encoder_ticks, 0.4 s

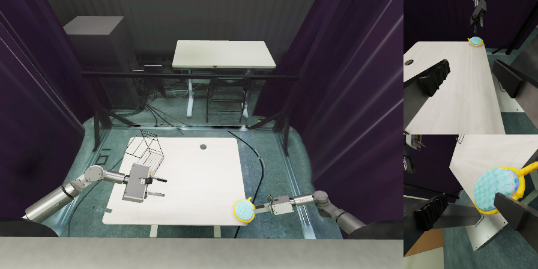R joints 94 -56 -108 -53 104 67 -55, 342 -288 92, -5 88 -47, 48 -39 -78, 70. L joints 82 66 -62 -90 -71 55 64, 402 188 217, 0 -87 -50, -100 0 0, 66. Torso joints 276. Base. Camera 62 2 1036, 64 0 -77, 1 -100 0
3123,1413,816,1441,3236,2814,1428,70,2980,2794,1344,1022,1236,2669,2779,66,276,0,0,2048

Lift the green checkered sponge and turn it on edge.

3068,1348,926,1664,3428,2886,1419,70,2980,2795,1344,1027,1234,2667,2785,66,276,0,0,2047
